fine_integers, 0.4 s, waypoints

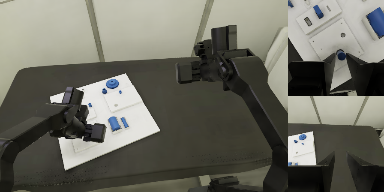R 347 -253 271, 76 -1 -65, -1 -100 0, 24. L 298 163 51, 30 -9 -95, -29 -96 0, 23. Camera -119 0 707, 66 -10 -75, -15 -99 0
34705,-25267,27142,28510,-119,13142,2394,29775,16276,5112,30236,-4399,4845,2327

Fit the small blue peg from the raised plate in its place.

34713,-25276,27148,28508,-135,13132,2386,29835,16292,7881,30236,-4402,4841,2816
